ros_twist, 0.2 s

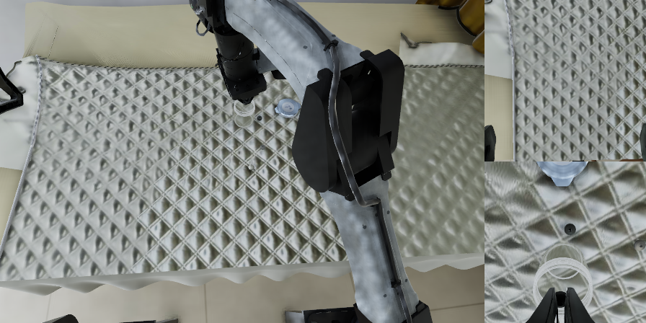R 436 -50 80, 6 -16 -99, -97 -25 -2, 8. L 276 278 293, 45 -1 -89, -1 -100 1, 98. Camera 57 -6 556, 44 -5 -90, -6 -100 3

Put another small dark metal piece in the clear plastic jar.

right_twist: {linear: {x: 0.001, y: -0.001, z: -0.005}, angular: {x: 0.00, y: 0.00, z: 0.00}}
right_gripper: {position: 0.004}
left_twist: {linear: {x: 0.000, y: 0.000, z: 0.000}, angular: {x: 0.00, y: 0.00, z: 0.00}}
left_gripper: {position: 0.098}
